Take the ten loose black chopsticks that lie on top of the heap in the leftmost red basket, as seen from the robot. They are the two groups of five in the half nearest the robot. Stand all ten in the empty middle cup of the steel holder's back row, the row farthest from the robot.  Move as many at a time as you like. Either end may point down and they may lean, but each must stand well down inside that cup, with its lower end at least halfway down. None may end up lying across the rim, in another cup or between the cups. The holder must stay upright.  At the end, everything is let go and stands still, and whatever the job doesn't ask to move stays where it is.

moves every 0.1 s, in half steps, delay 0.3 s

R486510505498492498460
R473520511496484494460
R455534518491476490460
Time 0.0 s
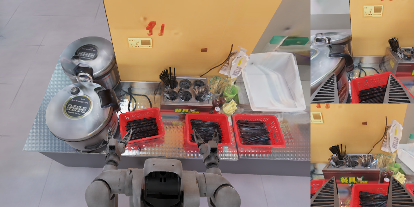C560 R577771360508533594600500491119e548727199 L449776361504540591600497497119e454724202

R443540523489468489461
R435548529489462487469
R428552534489460485492
R426552534489458483500
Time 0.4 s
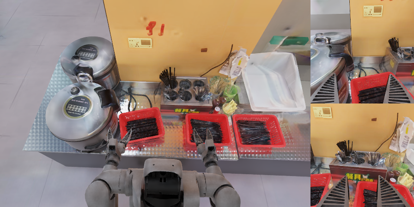C560 R571775362500536593600497501067e553730200 L449776361504540591600497497119e454724202

R428552534489456483500
R430552536487456483500
R430552538487458483500
R430548538489458483500
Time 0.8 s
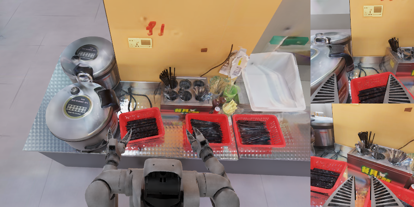C560 R555787368476546585594488532035e572746211 L449776361504540591600497497119e454724202

R434548537491458482500
R436548539491458482500
R438548541489458483500
R440544545491458482500
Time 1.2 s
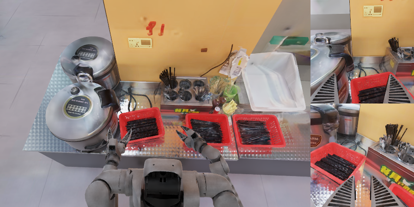C560 R541797372460556572581485557035e588757229 L449776361504540591600497497119e454724202

R443542551491460482500
R443540553491460482500
R447536561493460482500
R449532563495460484500
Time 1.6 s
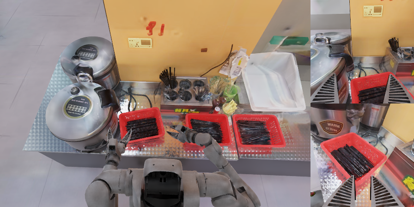C560 R523811377445568548554485583035e601761261 L449776361504540591600497497119e454724202

R445530561495460486500
R443534551495460486500
R440538545495460486500
R446536535493464488500
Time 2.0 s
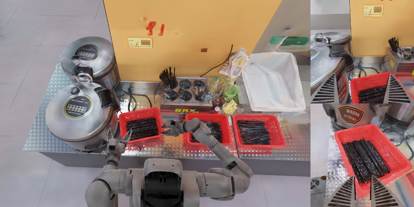C560 R510823381442578524525489596035e600760290 L449776361504540591600497497119e454724202

R451532529493468488500
R461526520495474490500e450466579
R467520514498478494500e461466562
R483508519500486496500
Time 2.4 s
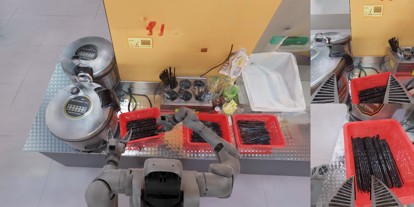C560 R499834385446584503498495600035e588757312 L449776361504540591600497497119e454724202

R485504513500490498500
R490502503
R494500502
hold
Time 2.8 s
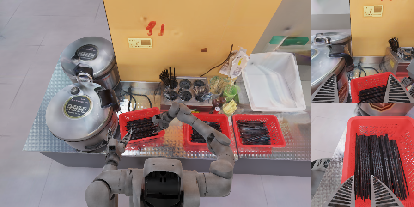C560 R494839387451587494485498599035e580752322 L449776361504540591600497497119e454724202

Re506494506
Re506494506
R502496506
hold
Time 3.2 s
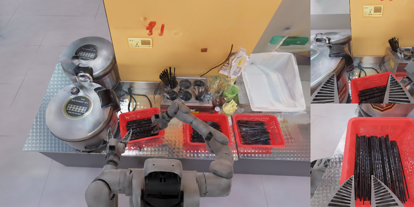C560 R493839387451587493483499599036e579752323 L449776361504540591600497497119e454724202

hold
hold
hold
hold
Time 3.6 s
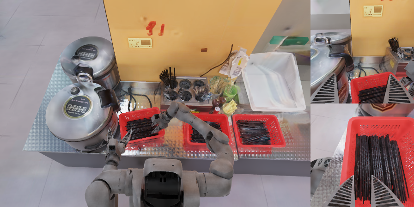C560 R494839387451587493483498599036e579751324 L449776361504540591600497497119e454724202

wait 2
R498510500
R496520502
R494534504
R492542504
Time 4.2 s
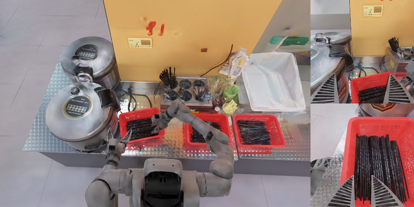C560 R493839387451587493483498598036e579751324 L449776361504540591600497497119e454724202

R494544502e476496509
R496546500500498500500e478496509
R500532508
R498524504
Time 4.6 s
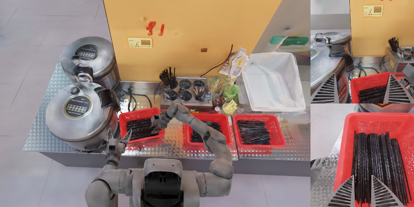C560 R492846388451587493483498598036e575752324 L449776361504540591600497497119e454724202

R498518500
R500516498
R500514498
R500512496
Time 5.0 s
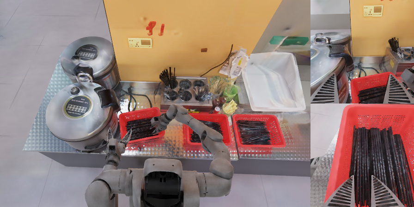C560 R492852389451587493482498598036e572751325 L449776361504540591600497497119e454724202

R500510496
R502510496
R502510496500500498494
R502510496500500498494
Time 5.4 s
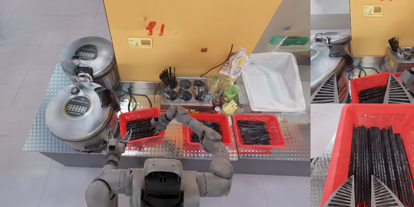C560 R492853389450587493482498598036e571752325 L449776361504540591600497497119e454724202

R502510496498500498488
R504508496498500498488e502494506
R502504496500498500488e506496504
R508504502500500498490
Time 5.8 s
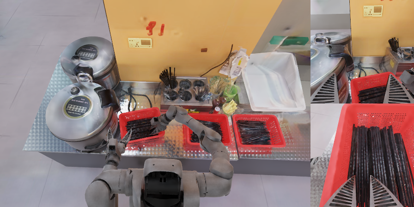C560 R492854389450587493482498598027e570752325 L449776361504540591600497497119e454724202

R508504502500500498491
R504504496500500498492
R502504496500500500495
R502504496500500500495
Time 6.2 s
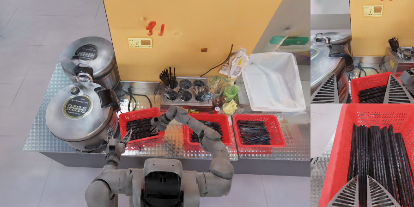C560 R492854389451587493482498598016e570751326 L449776361504540591600497497119e454724202

R500494498500500500504
R502484498
R500462500
R500446502
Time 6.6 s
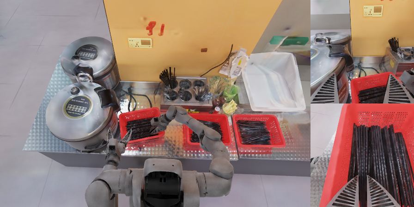C560 R492854389451587493482498598015e571751326 L449776361504540591600497497119e454724202

R498434506
R500434504
R500446504
R498460504
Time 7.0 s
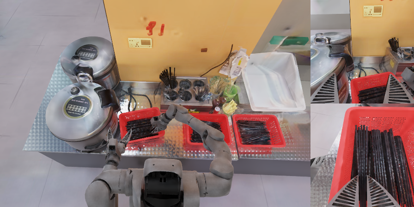C560 R492848388451587492481498598015e575750326 L449776361504540591600497497119e454724202

R498476502e515484511
R496486502e509486510
R500492508
R498494506
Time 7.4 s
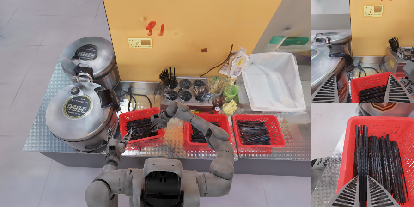C560 R492840388451587493482498598015e579748327 L449776361504540591600497497119e454724202

R498496502
R496496502
R498496502
hold
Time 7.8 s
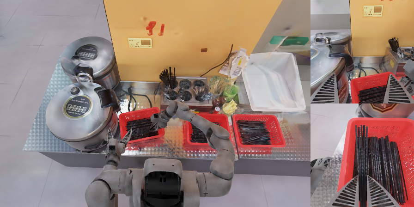C560 R492838388451587492482498598015e581747328 L449776361504540591600497497119e454724202

hold
hold
hold
R504478502502498498500
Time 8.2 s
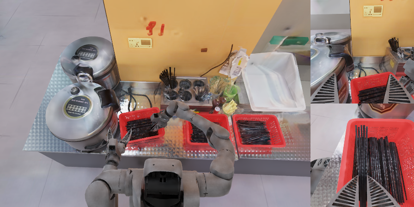C560 R492838389451587493482498598015e581746329 L449776361504540591600497497119e454724202

R508456504504496496500
R519428511510492491500
R529412519513490489500
R544398532521486483500
R556392541525482479500e546416538
R563390551529478476500e544404542
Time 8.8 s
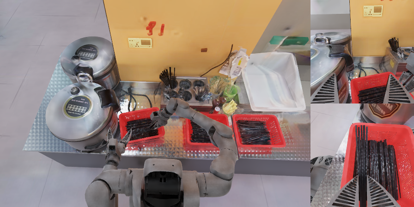C560 R493830389453588493479496598015e584743330 L449776361504540591600497497119e454724202

R567386565533478476500
R568388567535478474500
R569392561533476474500
R567392559533476474500e535400516
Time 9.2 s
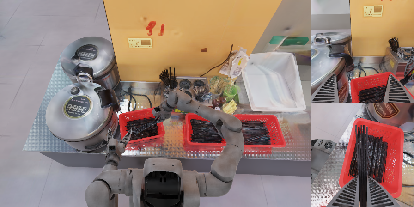C560 R502811394465594501465486593015e592729336 L449776361504540591600497497119e454724202

R567392559533476474500e535394510
R563380565535476476500
R565382565535476474500
R567392557533476474500
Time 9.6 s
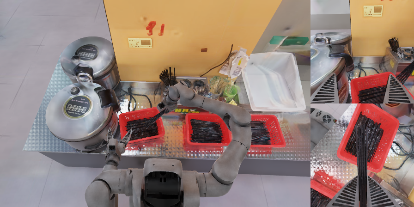C560 R517789405483597520445474579015e599711340 L449776361504540591600497497119e454724202

R565396557533474474500e533420482
R565404561533476474500e533420478
R560396571535476474500
R558408575535476474500
